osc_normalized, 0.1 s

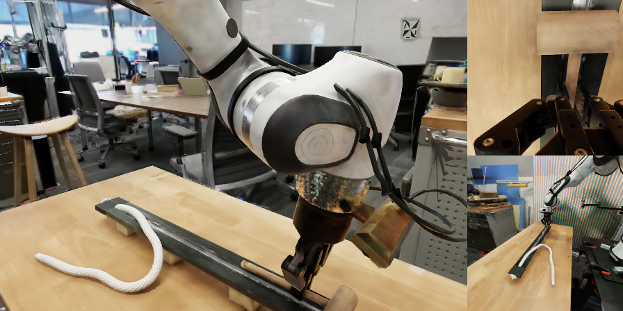R 598 -259 80, 0 18 -98, -100 -2 0, 11. Camera 222 -454 430, 71 63 -31, 66 -75 -1

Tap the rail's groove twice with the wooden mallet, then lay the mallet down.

[0.030, 0.039, 0.056, -0.026, -0.001, -0.055, 1.00]
